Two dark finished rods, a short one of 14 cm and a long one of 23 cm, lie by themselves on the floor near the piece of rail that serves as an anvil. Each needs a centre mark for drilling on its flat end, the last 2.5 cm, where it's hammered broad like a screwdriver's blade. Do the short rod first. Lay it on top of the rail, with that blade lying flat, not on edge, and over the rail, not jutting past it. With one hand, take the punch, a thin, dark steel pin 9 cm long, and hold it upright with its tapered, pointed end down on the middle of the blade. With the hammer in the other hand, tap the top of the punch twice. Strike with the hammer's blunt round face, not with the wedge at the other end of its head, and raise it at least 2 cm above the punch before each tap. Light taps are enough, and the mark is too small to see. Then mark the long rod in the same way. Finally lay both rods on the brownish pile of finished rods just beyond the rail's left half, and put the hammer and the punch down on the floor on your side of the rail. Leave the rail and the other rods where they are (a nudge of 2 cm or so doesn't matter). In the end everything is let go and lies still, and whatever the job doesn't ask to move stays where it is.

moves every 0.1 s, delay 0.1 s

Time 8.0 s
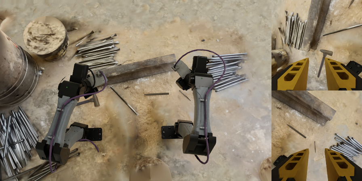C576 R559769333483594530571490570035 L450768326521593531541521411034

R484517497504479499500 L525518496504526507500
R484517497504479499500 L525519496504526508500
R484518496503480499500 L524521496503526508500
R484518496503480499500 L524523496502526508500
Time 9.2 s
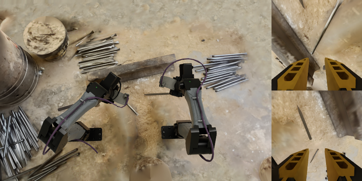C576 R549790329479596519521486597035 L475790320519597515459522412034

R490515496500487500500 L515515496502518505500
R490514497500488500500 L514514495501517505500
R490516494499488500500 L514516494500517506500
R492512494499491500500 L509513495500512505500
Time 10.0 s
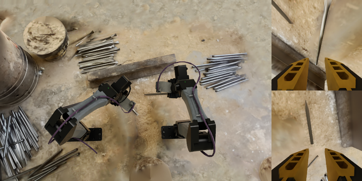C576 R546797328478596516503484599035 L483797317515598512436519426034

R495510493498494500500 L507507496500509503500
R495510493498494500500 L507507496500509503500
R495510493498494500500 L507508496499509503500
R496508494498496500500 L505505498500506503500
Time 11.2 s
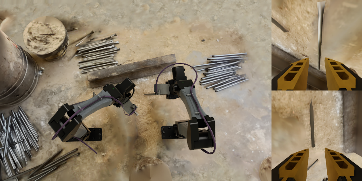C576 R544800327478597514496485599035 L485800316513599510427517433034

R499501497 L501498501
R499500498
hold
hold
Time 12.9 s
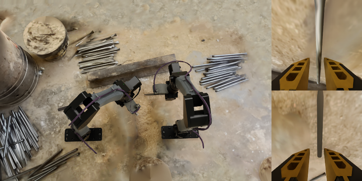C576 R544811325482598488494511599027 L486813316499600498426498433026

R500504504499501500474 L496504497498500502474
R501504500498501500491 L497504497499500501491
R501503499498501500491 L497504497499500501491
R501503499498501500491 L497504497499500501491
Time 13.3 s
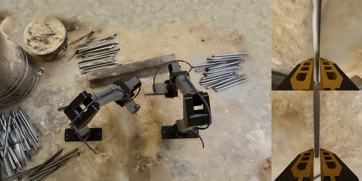C576 R544812326482598490494509599010 L486813316499600498426498433010

R501498500499501500491 L497499497
R501493500500500500491 L497493497500500500491
R501478500 L497478497
R501463500 L497463497
R501447501 L497447497
R500436502 L497436498
R501452497 L494451495
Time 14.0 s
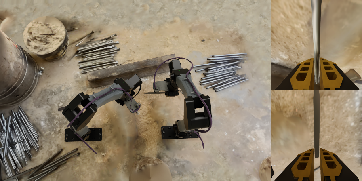C576 R544801328481598492494507600010 L487802318500600499426500433010

R502471491 L490470491
R502486487496501499491 L488487489497500503491
R502489492 L490490491498500502491
R501489496 L493490494
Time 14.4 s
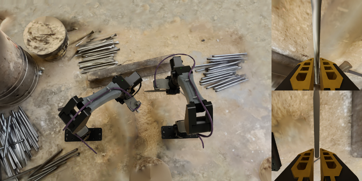C576 R544797326482598489494510599010 L486797317499600498426498433010

R501489499 L494490495
R501491501 L496491496
R500495502 L497492498
R500498501 L499496499
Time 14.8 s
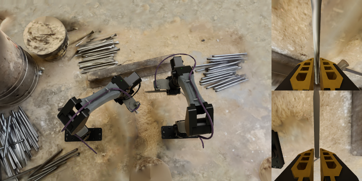C576 R544794325482598490494509599010 L485795316499600498426498433010

R500500501
hold
hold
hold
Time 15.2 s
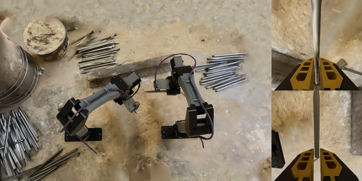C576 R544794325482598489495510599010 L485795316499600497426498433010

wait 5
R501500504503499500491 L501499502500498500491
R502499506505499501491 L500497504500497500491
R504497513511498501491 L500492508501493499491
R506495519516498502491 L497489511500490499491
R508495526522497502491 L495485514500486499491
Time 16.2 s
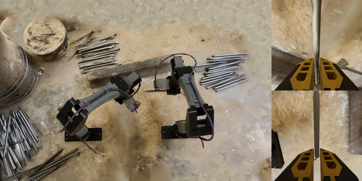C576 R544792327481598496494503600010 L486793317501600499427500432010

R511497528525497503491 L492483517499482500491
R511499529526496502491 L492482518499480500491
R511498532527495503491 L492483516498479500491
R509497535528494503491 L491485515498479500491
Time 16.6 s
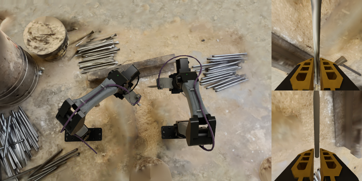C576 R548789333479596517493481598010 L486785324504600502438505421010

R508495537530494504491 L490487515497479501491
R506493537531493504491 L491488516497479501491
R505490538532493505491 L492489517496479501491
R504488540533493505491 L492491517496479501491
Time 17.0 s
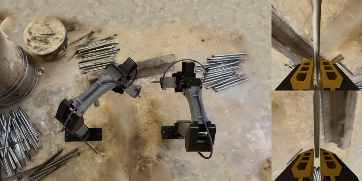C576 R552788341478589539491458590010 L484777329507600505453507412010

R504486541534493505491 L491491517496479501491
R504484541534493505491 L491494517496478501491
R505481541535492504491 L492497519496478500491
R505478541537492504491 L492504521496478500491
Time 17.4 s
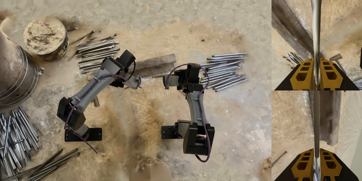C576 R555788349474577559491437577010 L483772335507600506470508405010

R505477540537492503491 L492510524496479500491
R505477539537492503491 L493514526497479500491
R505477538537492503491 L494516527497479499491
R505475537538492502491 L494516529498479499491
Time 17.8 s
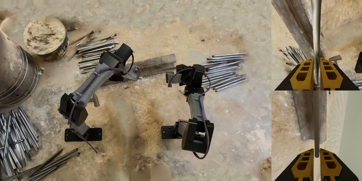C576 R557786358469558575491419558010 L480773342507600506487507401010

R506471535539492502491 L495515531500479498491
R506467533540493501491 L497516533500479497491
R507464531540493501491 L498516534501479497491
R505467526537494501491 L499519532501481498491
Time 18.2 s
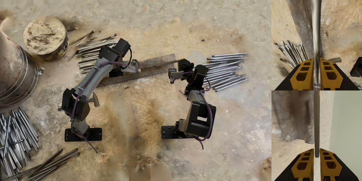C576 R560785368465536586492407536010 L478775348506600505505505400010

R504469521535494501491 L500521529500484499491
R501477513527495501491 L500525523498488500491
R500483507521496501491 L500527518497491501491
R500481503517497500491 L500523514498493501491
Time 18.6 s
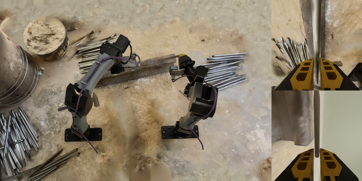C576 R561786374461520590494402520010 L477780353505600504515503401010

R499486500513498500491 L500521512498495501491
R498490499509498500491 L500520512499495501491
R498495498507499500491 L500521512498496501491
R497498497505499500491 L500520511498496501491
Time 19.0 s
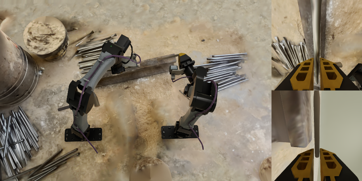C576 R561786375461517591495401516010 L478784353503600501516500401010

R497500497504499500491 L500519511499496501491
R497500497504499500491 L499517511499496500491
R496501496504499500491 L499515511500496500491
R496501496504499500491 L499516510499496500491
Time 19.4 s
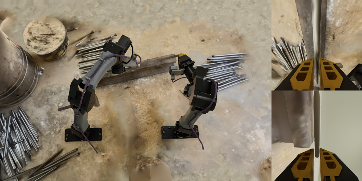C576 R561788375461518590496402518010 L478785353502600499516499401010

R497498497504499500491 L499515510499496500491
R498496497505500500491 L499515510499496500491
R498497496505500500491 L499513510500496500491
R498496496505500500491 L499512510500496500491
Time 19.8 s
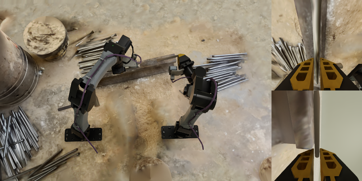C576 R560789375460518590496402518010 L478786353502600499516498401010

R499496496505500500491 L499511510500496500491
R499497496504500500491 L499511510500496500491
R499496496504500500491 L499510508500497500491
R499496497504500500491 L500506505
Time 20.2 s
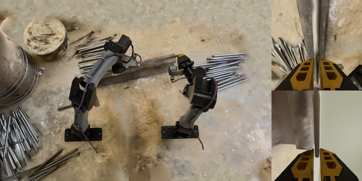C576 R560789374460516590496401516010 L477789355502600498519498402010

R500496498503500499491 L501502503
R500496500
R500497500
R500497500
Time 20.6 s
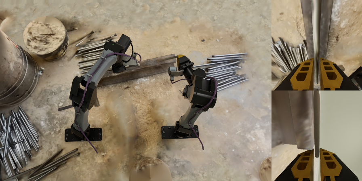C576 R560788374460515590496401515010 L477789356502600499520498402010

R500497500
R500498500
hold
hold
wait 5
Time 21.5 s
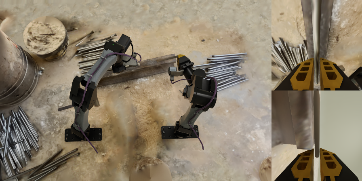C576 R560788374460515591496401514010 L477789356502600499520499402010

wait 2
R500500500 L499502499
R500501500 L499505499
R500501500500500500518 L499504499499500500515
R500501500500500501518 L499504499499500500515
R500501500500500501530 L499502499500500500522
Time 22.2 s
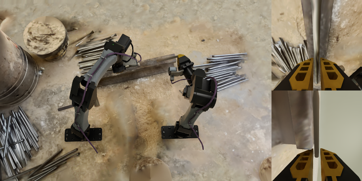C576 R560788374460514591495401513027 L477789356502600499520499402023

R500501500499500501516 L499500499500500500511
R502502497498500501508 L499495499501500499505
R504502494496500501500 L499491499502500499500
R507502488493500501500 L499484499504500498500
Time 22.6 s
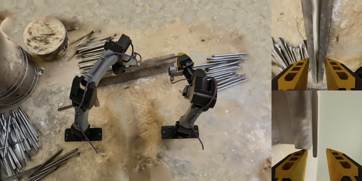C576 R560787373460514591495401513042 L477789356502600499520499402033

R509501484491499501500 L499477499506500497500
R513502479486499501500 L500466500509500495500
R513507475481499501500 L500455500512500493500
R507513477481499502488 L497459497511500493510
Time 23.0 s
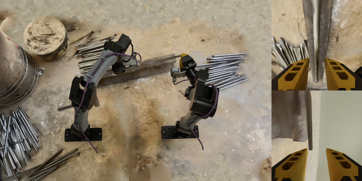C576 R564782370462517591493402516042 L478786356504600502520501402033

R501521481482500504488 L495469493509500494510
R498530481479503506494 L489483484506500494505
R500529478478507507500 L482493476504500494500
R503522476478512507500 L477494468504500491500
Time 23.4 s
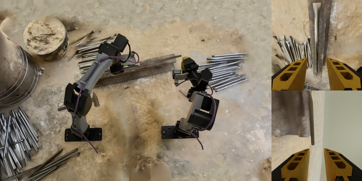C576 R564784365463528589496404528031 L475781352507600507521506402043

R506521475476516507500 L477490467506501489500
R505523481479513507500 L487488479507502490500
R505527479477514507500 L488489479507502489500
R506530475474516508500 L487494476506503489500
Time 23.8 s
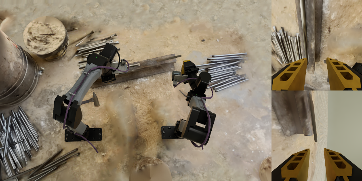C576 R565784360472537589502408539031 L467779343513599510522507403043

R504525478478513507500 L488497478504502491500
R505524476478514507500 L487494475505503490500
R506528474476516508500 L486495473506503489500
R506526471474518508500 L480503465505503489500
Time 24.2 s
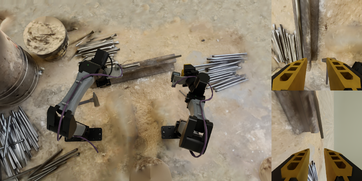C576 R566787355480549585512415552031 L461779335520597512524507403043

R506523469473520508500 L480506466506503488500
R508522469473521508500 L485514470506504487500
R509520469473521507500 L487522473506504487500
R510515471474521506500 L489526475506504487500
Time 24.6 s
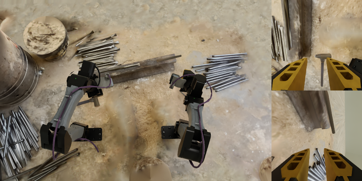C576 R567792347490565575526429565031 L452784324528595513526506404043

R509513471475521506500 L491527476508505487500
R508509477481516505500 L498516486508505490500
R508509475481516504500 L498516486509506490500
R507508474480517504500 L495519486509506489500
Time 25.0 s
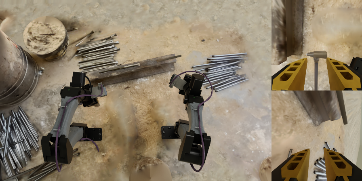C576 R568796341497578563539443572031 L448792317535592515527506404043

R505503480484514503500 L495518486507504491500
R506503478483515504500 L496519483507505491500
R506506474481516504500 L496520483509506490500
R505505478483513503500 L497517485507505491500
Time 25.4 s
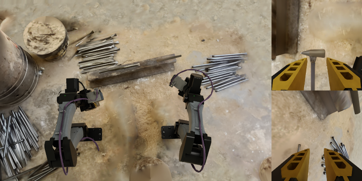C576 R569797336501585553550454573031 L443799312541589518529506404043

R504506477482513503500 L498518484507506492500
R505507476482513503500 L499516486508507492500
R505505476483513503500 L497520482507505492500
R504503481486510502500 L502513487506506493500
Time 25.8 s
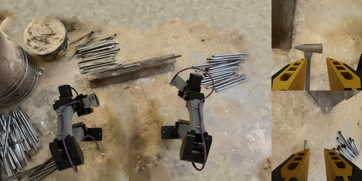C576 R569799332502591542559465573031 L439805307546586521530507405043

R503502482487509502500 L504511489506507493500
R503502483488508501500 L504510490505506494500
R503501484488507501500 L504512488504504494500
R503501485489507501500 L506511488504504494500
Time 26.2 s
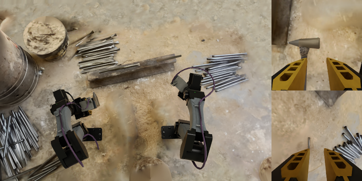C576 R570800329503594535564471571031 L437808305549585522528509404043

R503500486489506501500 L506509490504504494500
R503500486490506501500 L506508491504504495500
R503500486490506501500 L506508491504503495500
R503500486490506501500 L506508490504503495500
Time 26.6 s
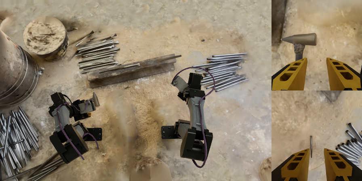C576 R570801327503595531567475570031 L436810303551583522527509404043

R503499488491505500500 L507506491503502495500
R503498489492504500500 L508505492502503496500
R503498490493503499500 L508505492501502497500
R503498491493503499500 L509505492501501497500
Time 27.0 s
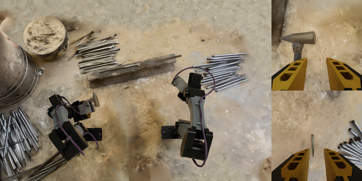C576 R570801326503596529569477569031 L435811303553582523525511404043

R503498492494502499500 L509504493
R503497492494502500500 L509504493
R502498492494502500500 L507503494
R501500492495501500500 L505503494
